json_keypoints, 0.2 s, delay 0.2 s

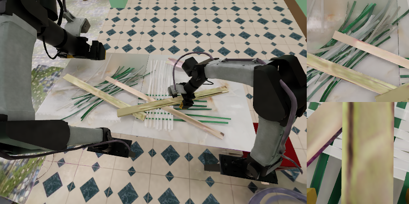R 285 -4 29, -21 44 -87, 91 41 -1, 79. L 277 361 315, 49 3 -87, 2 -100 -2, 94. Camera -55 36 619, 46 14 -88, 16 -98 -7
{"right": {"points": [310.5, -57.5, 133.2, 240.4, -24.5, 29.1, 330.6, 15.6, 27.9]}, "left": {"points": [218.6, 358.4, 419.3, 278.4, 304.5, 313.6, 276.4, 418.5, 315.8]}}

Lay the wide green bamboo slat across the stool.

{"right": {"points": [312.6, -56.5, 133.2, 244.2, -23.5, 28.0, 335.2, 15.1, 27.4]}, "left": {"points": [218.6, 358.4, 419.4, 278.4, 304.5, 313.7, 276.4, 418.5, 316.0]}}
